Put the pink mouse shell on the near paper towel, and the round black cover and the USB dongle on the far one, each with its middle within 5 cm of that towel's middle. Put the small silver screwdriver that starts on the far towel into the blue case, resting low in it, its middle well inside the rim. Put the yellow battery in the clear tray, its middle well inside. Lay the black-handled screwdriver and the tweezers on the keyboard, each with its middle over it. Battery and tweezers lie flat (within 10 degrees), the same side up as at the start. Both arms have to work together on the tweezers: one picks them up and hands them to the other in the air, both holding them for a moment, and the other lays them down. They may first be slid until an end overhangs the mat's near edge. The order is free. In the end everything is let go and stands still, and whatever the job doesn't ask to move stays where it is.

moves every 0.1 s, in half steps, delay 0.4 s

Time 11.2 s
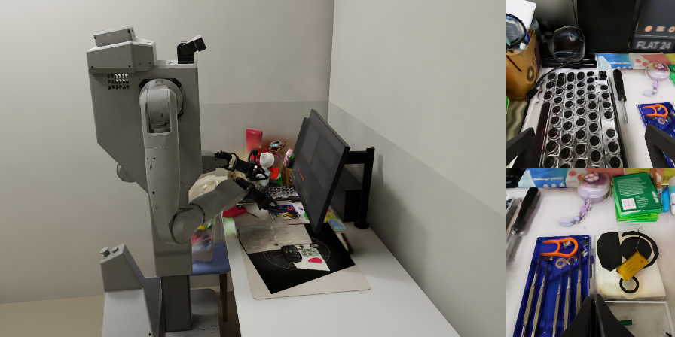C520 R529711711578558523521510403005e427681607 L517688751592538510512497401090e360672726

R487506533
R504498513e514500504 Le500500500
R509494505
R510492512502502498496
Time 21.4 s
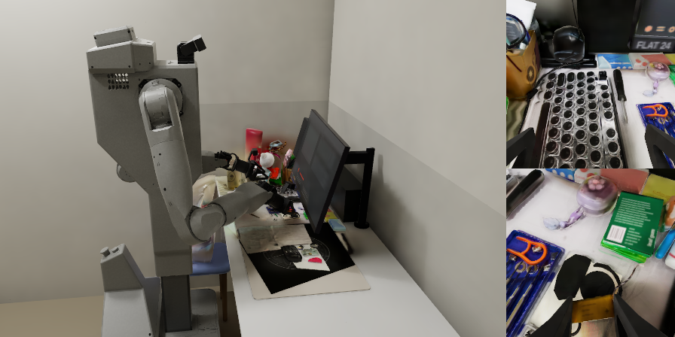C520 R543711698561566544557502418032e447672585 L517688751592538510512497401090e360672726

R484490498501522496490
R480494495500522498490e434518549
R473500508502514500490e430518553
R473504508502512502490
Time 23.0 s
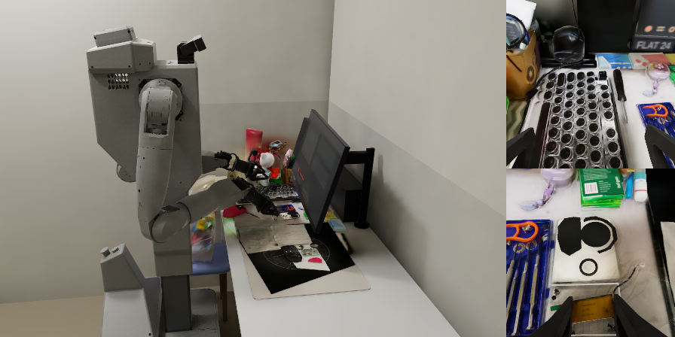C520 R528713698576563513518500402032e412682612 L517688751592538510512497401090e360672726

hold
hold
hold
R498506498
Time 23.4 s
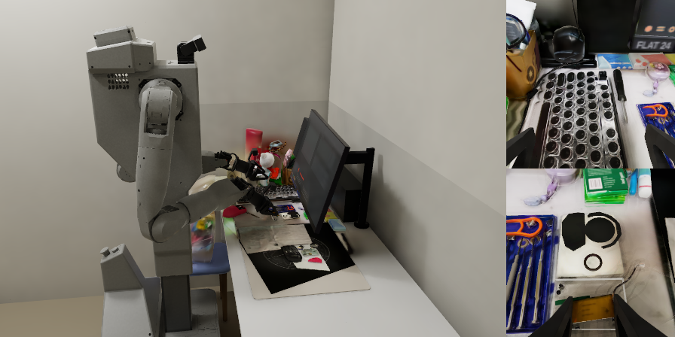C520 R527713698576564513518500402032e412682612 L517688751592538510512497401090e360672726

R496510497500502500490
R494512497
R496514497
R500514498
R500510498
R502504500
hold
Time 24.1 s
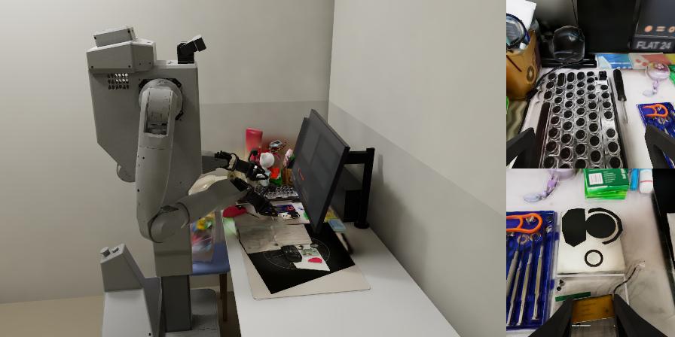C520 R526715698575564513517500402032e411682612 L517688751592538510512497401090e360672726

hold
hold
R502500498500500500514
R500500498500500500509
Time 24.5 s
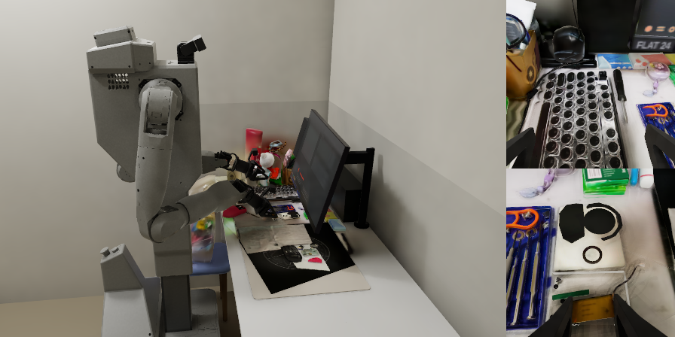C520 R526716698575564513517500401032e411681612 L517688751592538510512497401090e360672726

R500502500500500500508
hold
hold
hold
hold
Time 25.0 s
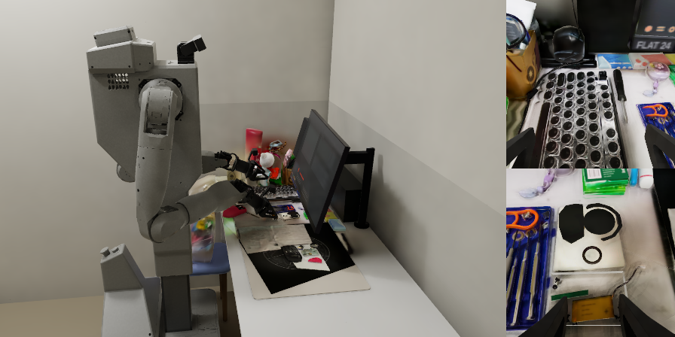C520 R526716698576564513517500401041e411681612 L517688751592538510512497401090e360672726

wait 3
R503478490
R507458483500502498500
R520460458503506494500e480498497
R527480437503508494500e473496490
R522498428501508496500
R519498436503504496500
R526494433503504494500
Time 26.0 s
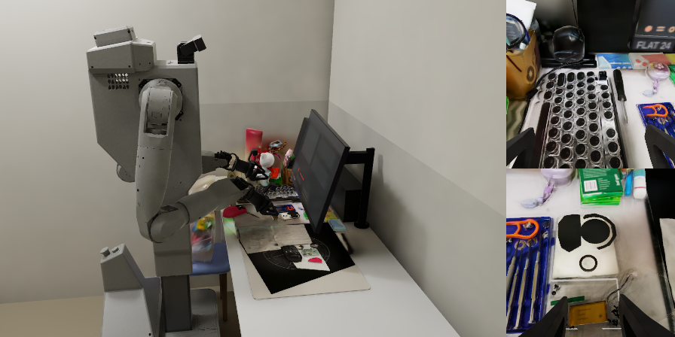C520 R529709695577562513516502401041e410681611 L517688751592538510512497401090e360672726

R531494424501508492500e483494479
R528496429501506492500e480494485
R519500436503506494500
R518500442503506494500
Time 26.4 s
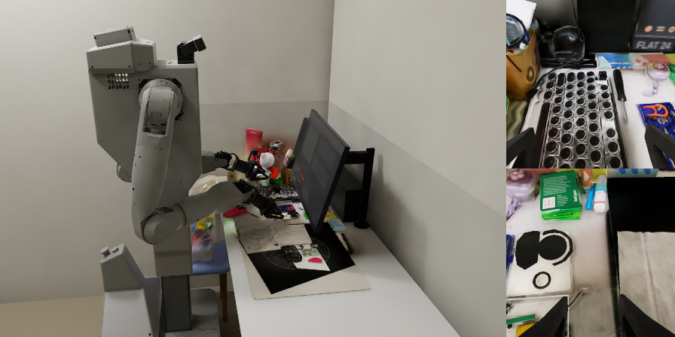C520 R535710682579560510511502401041e407680608 L517688751592538510512497401090e360672726

R526498431503506494500
R531500426501506494500
R528502429501506492500
R526506433501506494500
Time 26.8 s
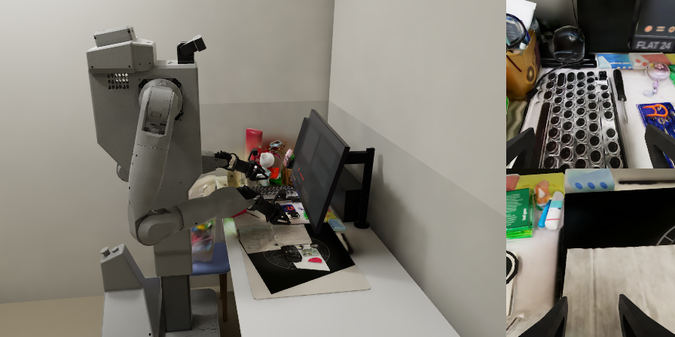C520 R540710668582556507507503400041e406679603 L517688751592538510512497401090e360672726

R524508433501506494500
R523506437501506494500
R514504458
R511504467500502498500
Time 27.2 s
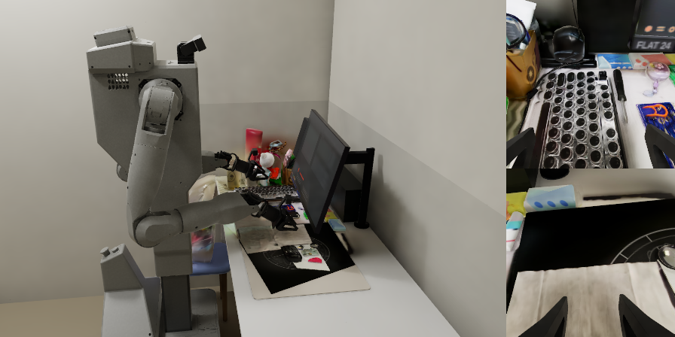C520 R547710654585552505503504400041e407678597 L517688751592538510512497401090e360672726

R512502471
R513502467500502498500
R511500469501504496500
R507500479
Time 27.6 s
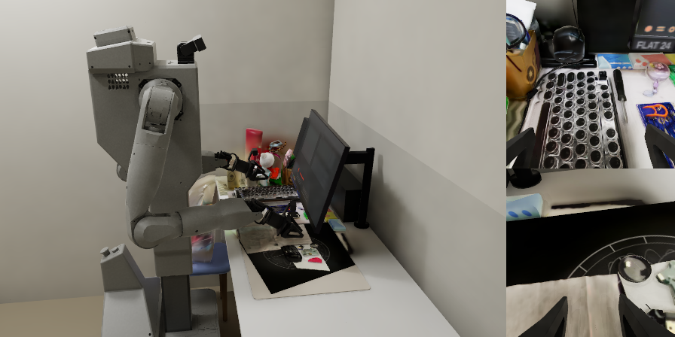C520 R551711645587549502500505400041e408677593 L517688751592538510512497401090e360672726

R504502484e504496484
R504502484e507496483
R507498481498502498500
R506498485
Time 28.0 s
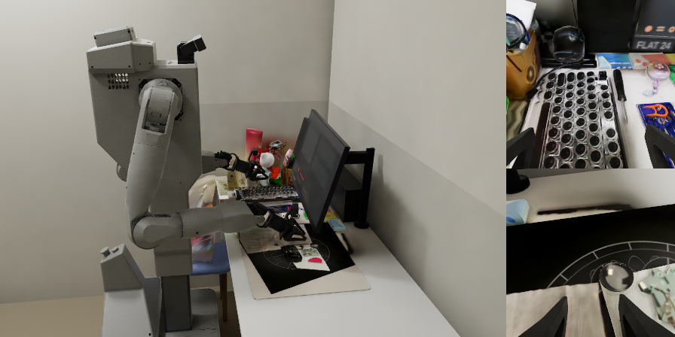C520 R553711640588548501498505400041e408677591 L517688751592538510512497401090e360672726

R506498487
R505498491
R503496494
R502496498
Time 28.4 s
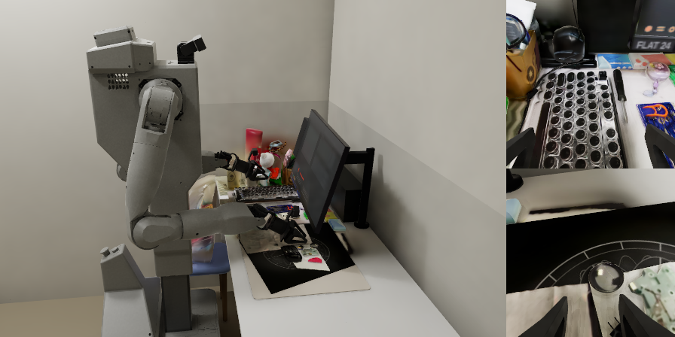C520 R554712637588548500498505400041e409676589 L517688751592538510512497401090e360672726

R502496500
R502496500
R502496500
R502494500
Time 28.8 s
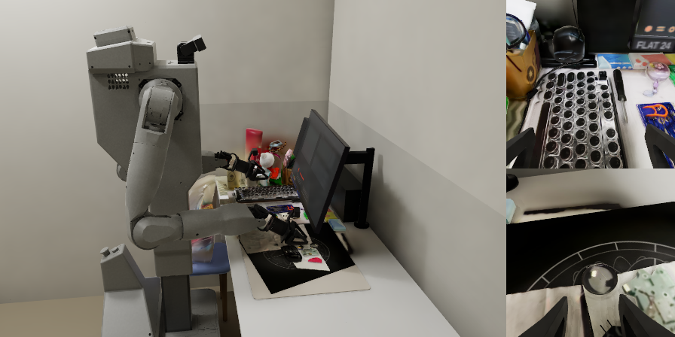C520 R554712636588548500497505400041e409676590 L517688751592538510512497401090e360672726

R502496500
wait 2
R510500497500510498500
R521502497500518498500
R524504501500518498500
R519500507502512498500
R514504502500510498500
R512506500500512498500
R514508500500512498500
R514506504500512498500
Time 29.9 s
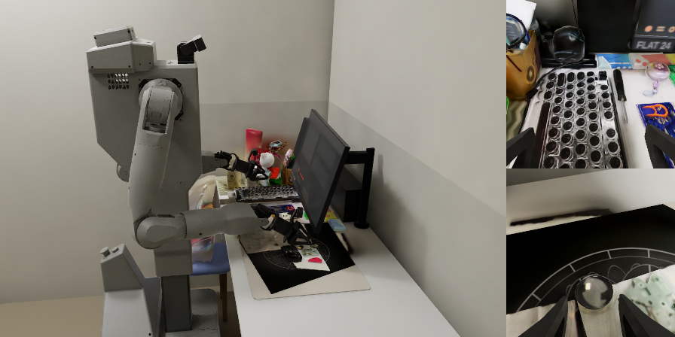C520 R558712635588546492488505401041e411678595 L517688751592538510512497401090e360672726

R510504501500508500500
R504500503
hold
hold
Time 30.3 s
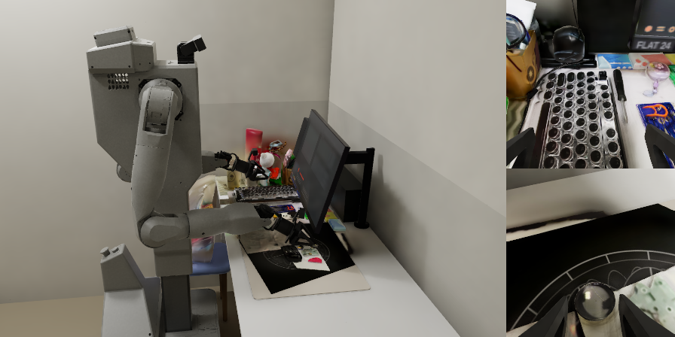C520 R561713634588545485480506402041e413679599 L517688751592538510512497401090e360672726

hold
R500506500
R500512500
R500516498
R500520498
R498518500
R496518499e496502512
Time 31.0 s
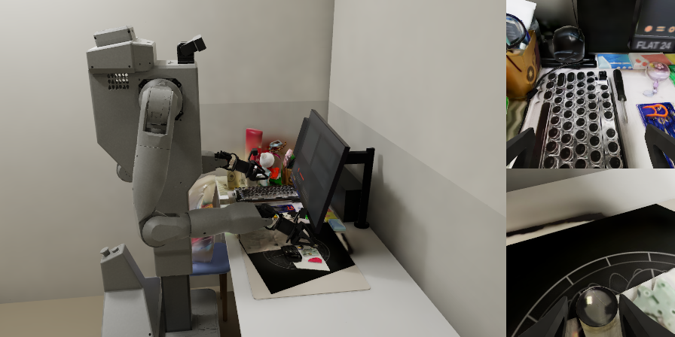C520 R562714635588545483478506403041e414680601 L517688751592538510512497401090e360672726

R494518499
R494518499
R494518499499500506500
R494518499499500506500
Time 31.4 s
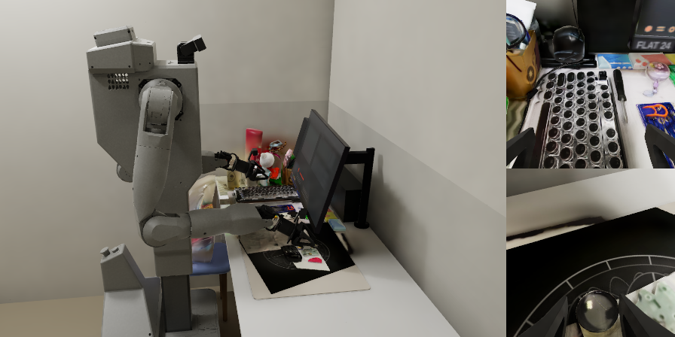C520 R562713634589543483478506403041e414680602 L517688751592538510512497401090e360672726

R494518499499498506500
R494518499499498506500
R494518499499498506500
R494518499499498506500
R494518499499498506500
R494518499499498506500
R494518499499500506500
R492510501497494504500
R490500501498490502500
R492500501498492502500
R492502497
R494506499
R494506501
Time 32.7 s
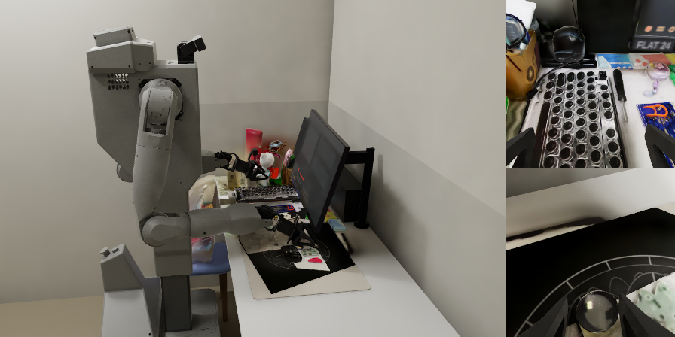C520 R562714635589543485481506402041e414680602 L517688751592538510512497401090e360672726

R494504501
R494506501
R496504501
hold
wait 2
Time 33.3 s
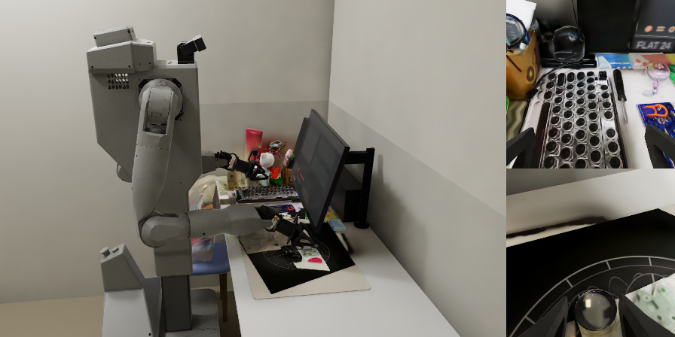C520 R562714634589543486482506402041e413680601 L517688751592538510512497401090e360672726

R498506502
R498510502
R498512502
R498514500
R500510502
R500506502
R500504502
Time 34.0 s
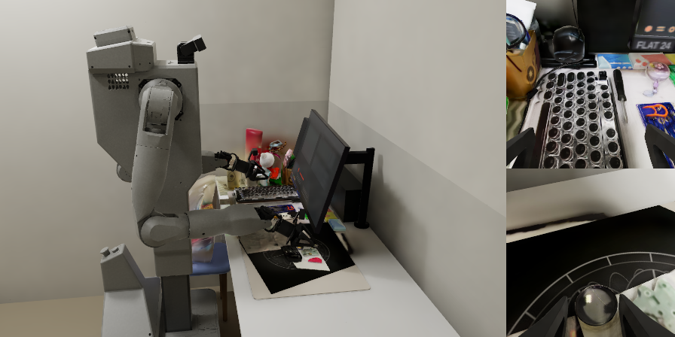C520 R561715634589544486482505402041e413680601 L517688751592538510512497401090e360672726

hold
R500504502
R500504502
hold
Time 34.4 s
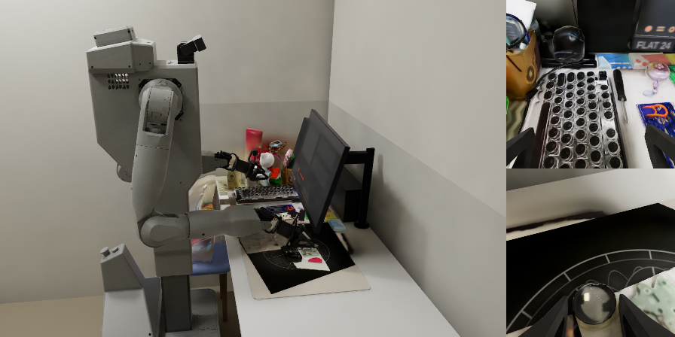C520 R561715634589543485481506402041e413680601 L517688751592538510512497401090e360672726

hold
R500504502502500502500
R499504504501500504500
R499504504
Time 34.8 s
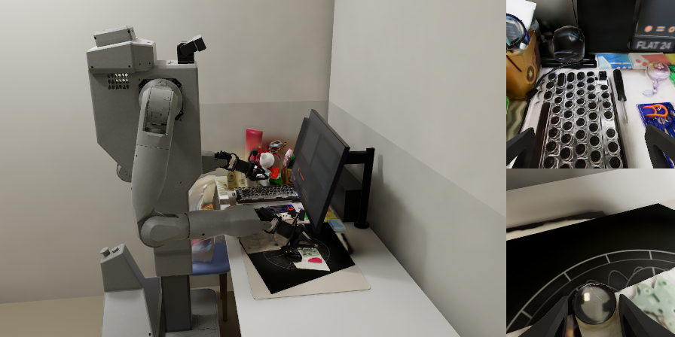C520 R561715634589543485482505402041e413680601 L517688751592538510512497401090e360672726

R500504502
R498504502
R498504502
R498504502
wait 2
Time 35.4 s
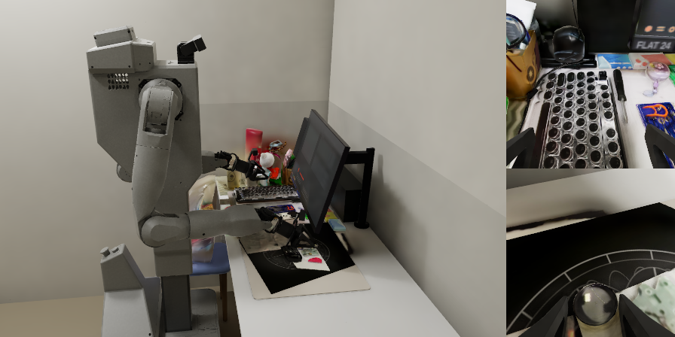C520 R561716634589544485481505402041e413680601 L517688751592538510512497401090e360672726

hold
R500502502500500502488
R500502502500500502488
R500502502500498500494
R500502502500498500495
R500502502500498500495
R500502502500498500505
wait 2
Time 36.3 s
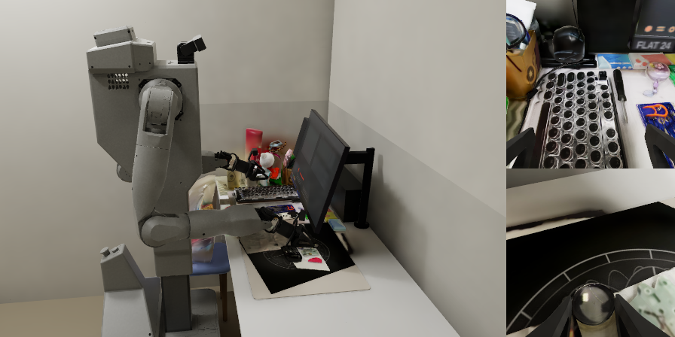C520 R561716634589544485481505402035e413680601 L517688751592538510512497401090e360672726

hold
R489486508
R480470515
R467470536
R463472549
R466474554
R466476554
R467478550497502495500e467502550
R466480552499504496500e463502557
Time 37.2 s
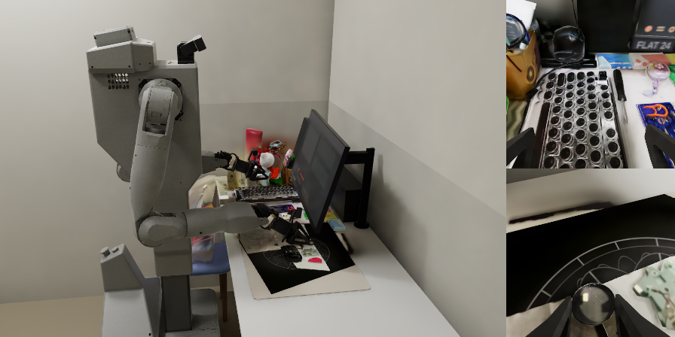C520 R555714641587547487482506402035e409680603 L517688751592538510512497401090e360672726

R476484537
R481484532
R487480518495502493500
R487480522495502493500e474498541
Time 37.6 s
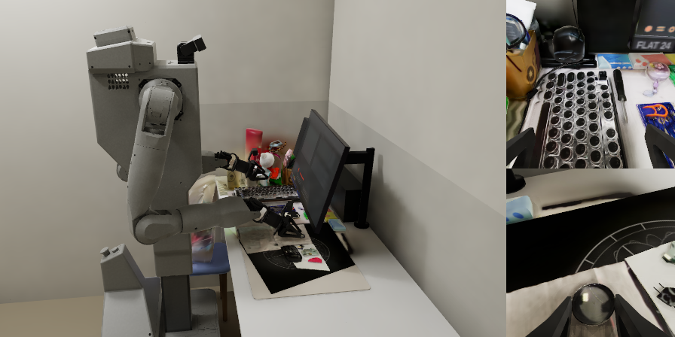C520 R547713653587547487482505402035e404680609 L517688751592538510512497401090e360672726

R486484526499500494500e469496550
R487486522501502494500
R492486513
R500482500497502493500
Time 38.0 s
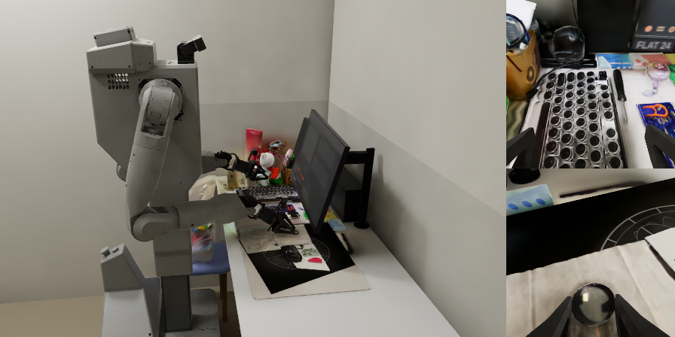C520 R543713660587547487483504402035e400680616 L517688751592538510512497401090e360672726

R505488491497504493500e494498515
R505494491497504493500e494498513
R505500495
R505502495
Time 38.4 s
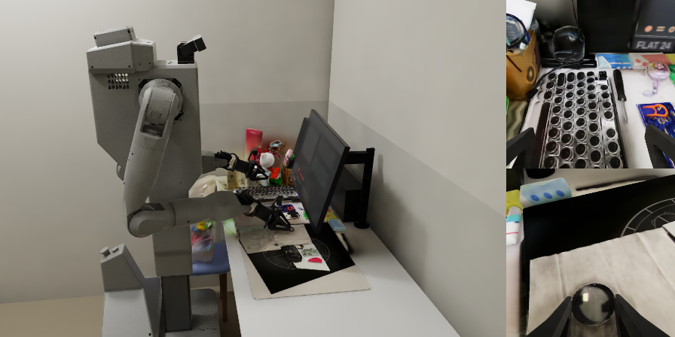C520 R540714665587548488483506402035e396680622 L517688751592538510512497401090e360672726

R505498491
R507490491
R507488493
R507488491
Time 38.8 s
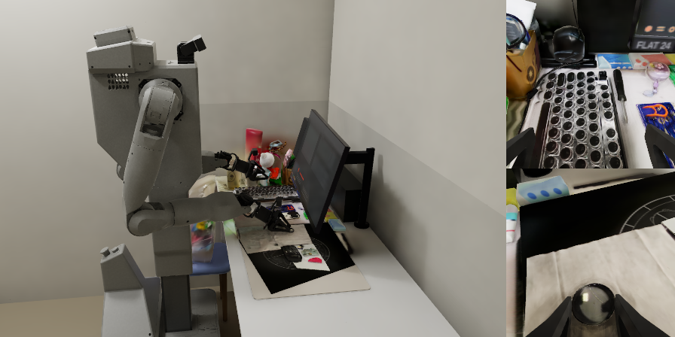C520 R540715665587547487482506402035e395679623 L517688751592538510512497401090e360672726

R507488491
R507488493
R505490495
R505492495
R503494496
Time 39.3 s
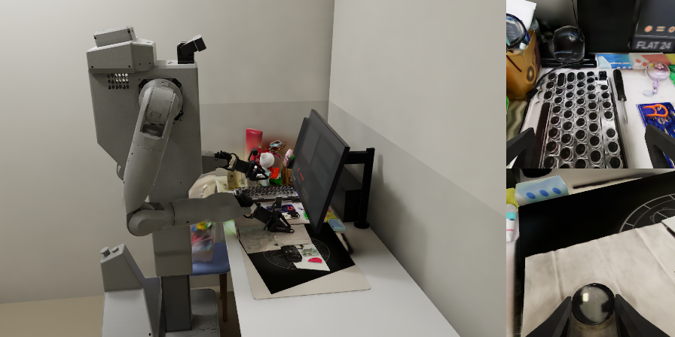C520 R540716665588546487482506402035e395679623 L517688751592538510512497401090e360672726

R502496498
hold
hold
hold
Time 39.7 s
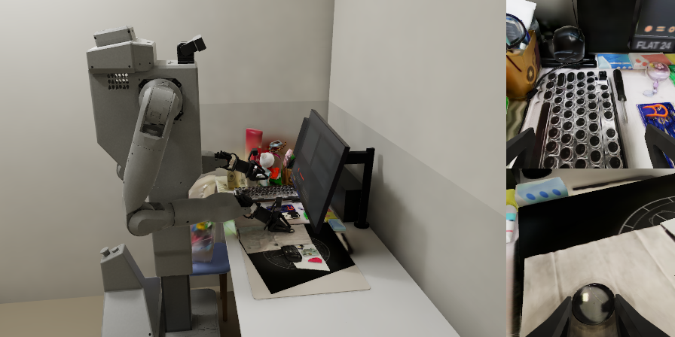C520 R540715664588545486482505402035e395679623 L517688751592538510512497401090e360672726

R500498500500500500514
R500500498500500500511
R500500500500500500507
hold
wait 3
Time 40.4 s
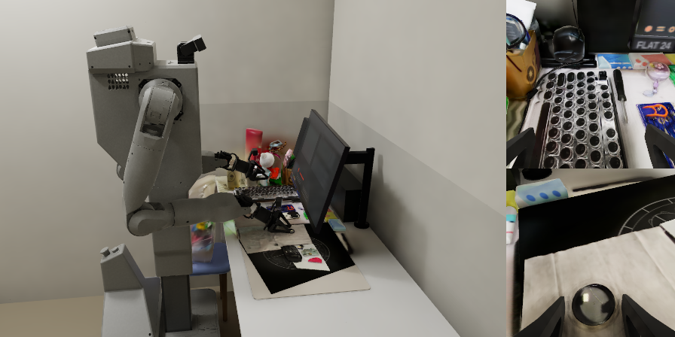C520 R540715664588545486482505402046e395679623 L517688751592538510512497401090e360672726

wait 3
R498480498502492502500
R499462496501484504500
R496468487501472508478
R492490483499466510478
R489502478496462512490
R489504478496462512500
R491502480497462510500
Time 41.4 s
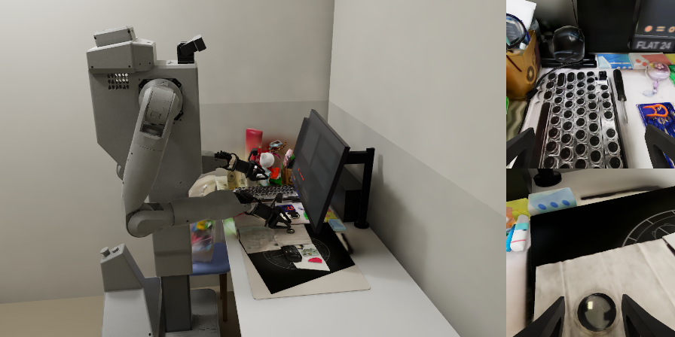C520 R540709665588546494490506401040e396679619 L517688751592538510512497401090e360672726

R493500481495462509500
R493500481495462509500
R497496479495462509500
R499494480493462507500
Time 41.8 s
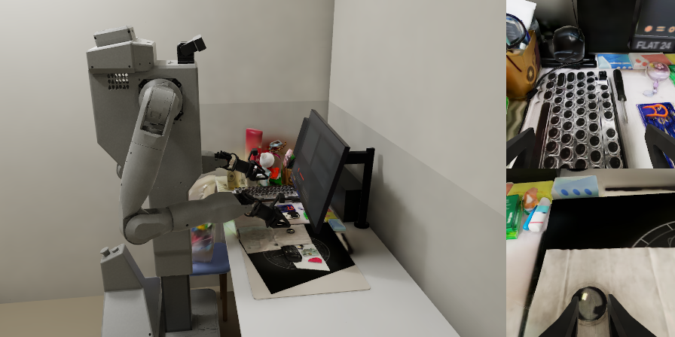C520 R538709662582554519519506402023e399677599 L517688751592538510512497401090e360672726

R499494480493462507500
R499496480491462507500
R497496481491460507500e575448402
R499496482491460507500e578444406
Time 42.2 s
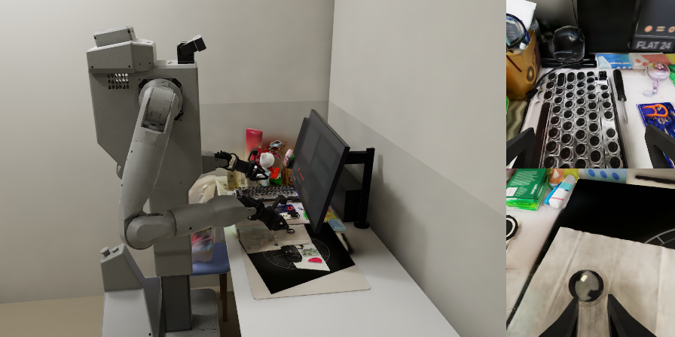C520 R536710659570560538544505410023e406672581 L517688751592538510512497401090e360672726

R499498478489460506500e581440413
R502496472487460504500e580438421
R504494472487460504500
R506494473488462502500
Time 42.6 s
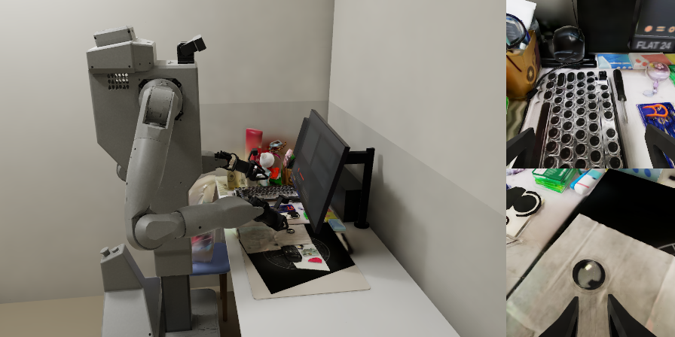C520 R534709658555565553566505425023e418664564 L517688751592538510512497401090e360672726

R508494475488462500500
R505494477490462501500
R507494477488464500500
R509492477488464498500
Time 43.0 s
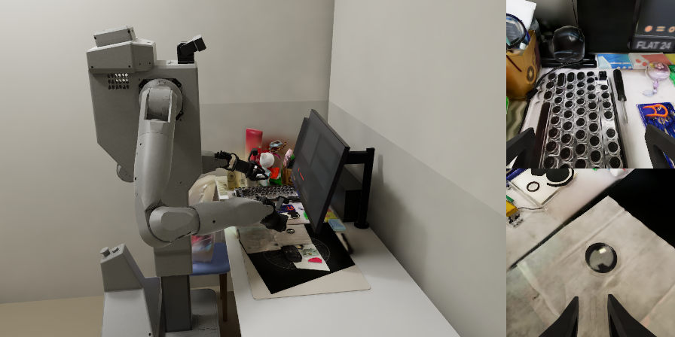C520 R532709655535571561585504447023e431654552 L517688751592538510512497401090e360672726

R509490479488464498500
R509492479486464498500
R511492477486464496500
R513492480486464496500
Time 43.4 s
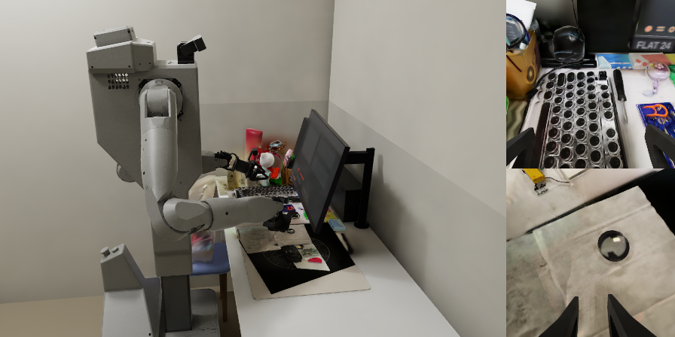C520 R530709652516576563596503472023e442646546 L517688751592538510512497401090e360672726

R513492480484466496500
R515494480485466494500
R515492482485466494500
R515494480483466491500
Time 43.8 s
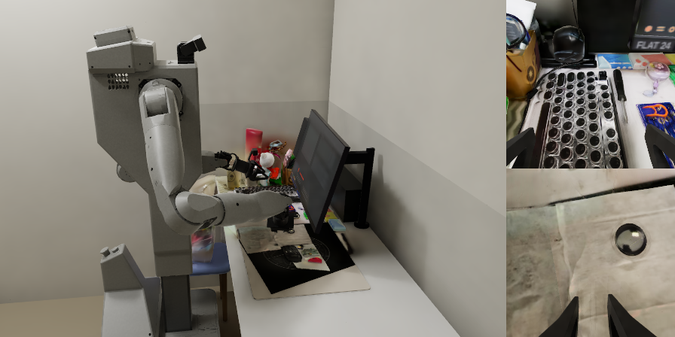C520 R529709649500582558600501499023e452641545 L517688751592538510512497401090e360672726

R517494482483466491500
R516494484483466490500
R518496484484466488500
R516496488486468488500
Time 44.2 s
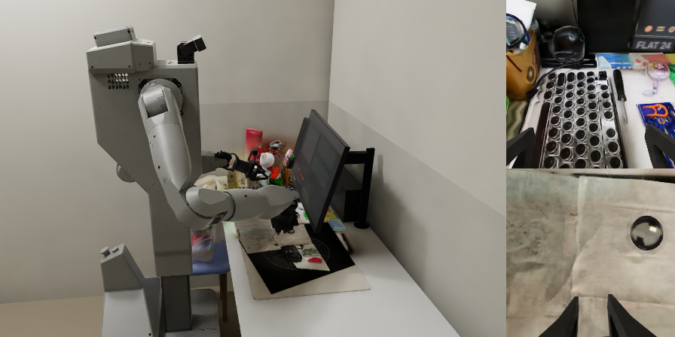C520 R529710645489588546597499524023e459638545 L517688751592538510512497401090e360672726

R516498490484468488500
R516498488484468484500e528484504
R518498490484468482500e526484504
R520494487484468482500
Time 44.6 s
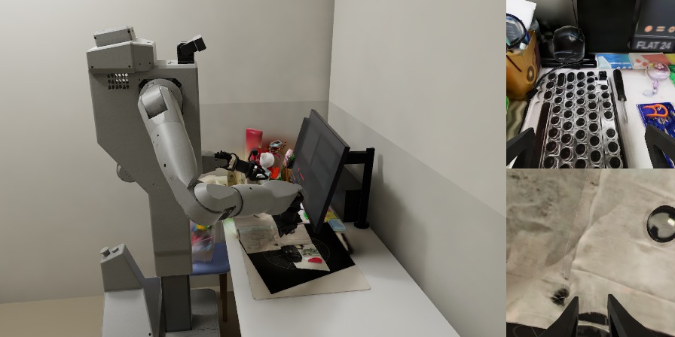C520 R531710641487594532588496547023e465635547 L517688751592538510512497401090e360672726

R522494485484470482500
R520496485487470480500
R514500484487470480500
R515502482489470478500
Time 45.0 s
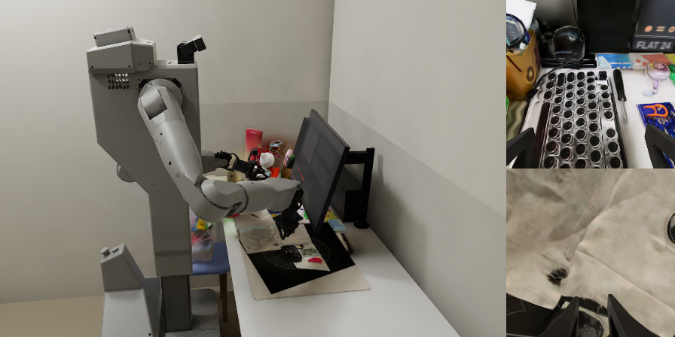C520 R534711638492598518574494567023e469633547 L517688751592538510512497401090e360672726

R519500482489470476500
R510498487494482487500
R507498491495484489500
R511500492496480485500
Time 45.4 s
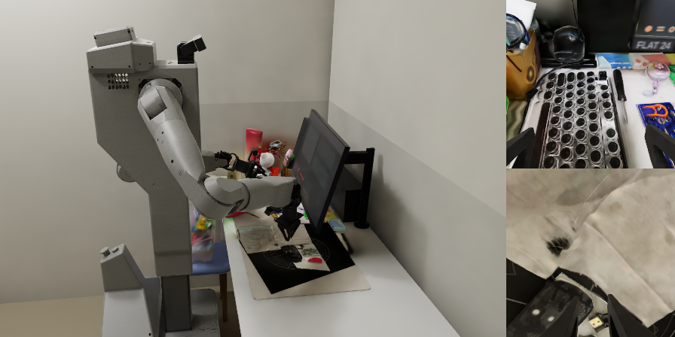C520 R537711635504600508557491582023e470631547 L517688751592538510512497401090e360672726

R512500490494480485500
R508502485496482487500
R512500488496480483500
R510500485496480485500
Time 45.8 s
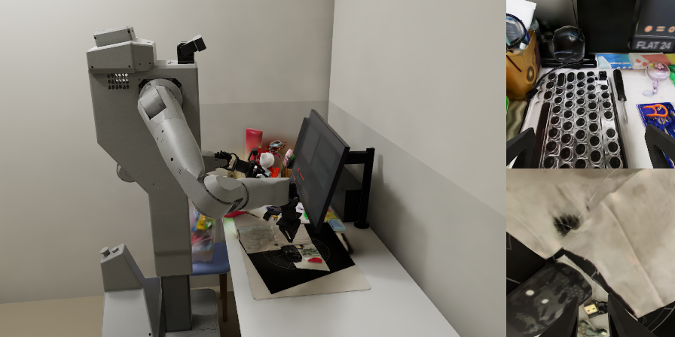C520 R539711633513599505545489589023e470630546 L517688751592538510512497401090e360672726

R501500490497490493500
R501498494
R502498498
hold
